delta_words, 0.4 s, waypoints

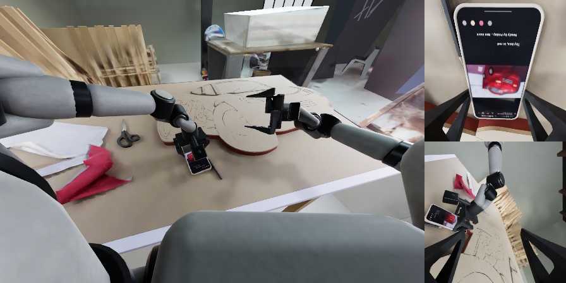R 119 241 364, -100 0 1, 1 -82 57, 89. L -75 431 359, 2 100 2, -91 2 -42, 79. Base. Camera 442, 1 72 69, 100 -1 0

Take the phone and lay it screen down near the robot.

R right 0 tipaway 0 open 1 L right 1 up 13 near 4 tipnear 1 close 41 B500500500
